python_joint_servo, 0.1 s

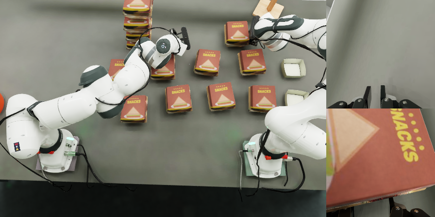R joints -37 46 34 -116 14 174 -113, 681 -509 24, 38 35 -85, 92 -16 35, 44. L joints -74 76 41 -69 -34 169 36, 642 -83 38, 63 -24 -74, -77 -30 -57, 18. Camera -222 -20 1242, 33 1 -94, 3 -100 0
right.servo_j([-0.644, 0.802, 0.600, -2.018, 0.253, 3.044, -1.969])
right.gripper.move(0.044)
left.servo_j([-1.293, 1.333, 0.711, -1.200, -0.590, 2.948, 0.625])
left.gripper.move(0.018)

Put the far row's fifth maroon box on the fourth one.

right.servo_j([-0.556, 0.784, 0.566, -2.000, 0.246, 3.034, -1.932])
right.gripper.move(0.043)
left.servo_j([-1.306, 1.368, 0.743, -1.179, -0.594, 2.941, 0.569])
